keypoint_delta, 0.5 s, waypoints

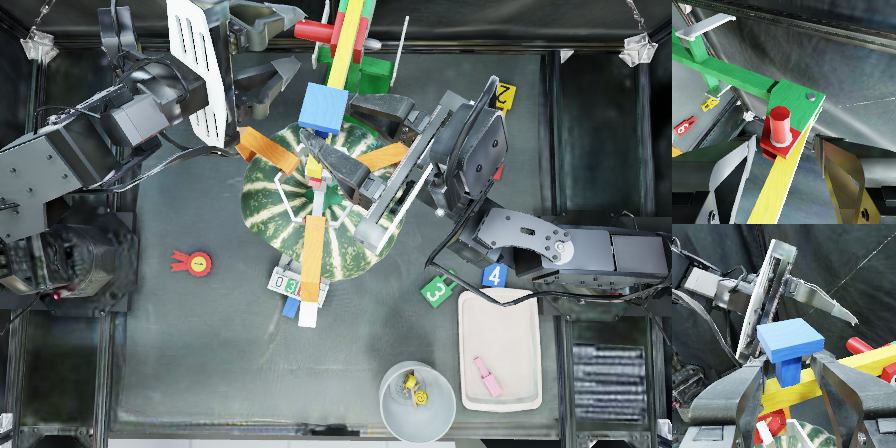R -12 383 127, -84 4 55, 55 12 83, 33. L -45 419 218, 64 43 64, 11 -87 48, 45. Camera 853, 0 100 9, 100 0 0

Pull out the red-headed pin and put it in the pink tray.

R500490503517508525485502476 L500500500501496502500504498
